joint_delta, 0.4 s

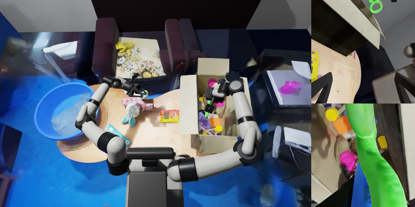R joints -109 76 -90 -87 -13 -60 -67, 350 -357 380, 16 -12 -98, 45 89 -4, 20. L joints -53 44 -41 -86 54 49 -94, 428 55 321, -44 -88 -17, -64 18 74, 87. Camera -129 -30 1271, 46 1 -89, -1 -100 -1

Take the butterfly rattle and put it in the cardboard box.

R576522508509457491504480 L495501506508503498499502
